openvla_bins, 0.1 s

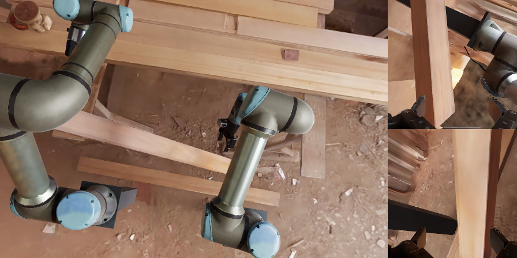R 156 94 1441, -32 79 52, -30 -60 74, 88. L -461 -150 965, -31 93 21, 45 34 -82, 88. Camera 1863, 8 -19 -98

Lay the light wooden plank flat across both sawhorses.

127 128 133 125 126 125 255 128 128 129 127 127 126 255
